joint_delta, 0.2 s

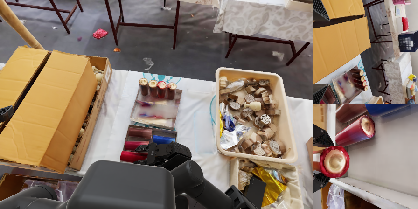R joints -13 -29 52 -142 -157 -68 -65, 228 63 99, -4 66 -75, -100 -6 0, 43. L joints 64 49 120 -135 84 76 -42, 266 435 446, 75 -32 -58, -39 -92 1, 108. Camera 99 -52 923, 44 9 -89, 20 -98 0

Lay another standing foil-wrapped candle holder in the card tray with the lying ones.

R510498498505501513506483
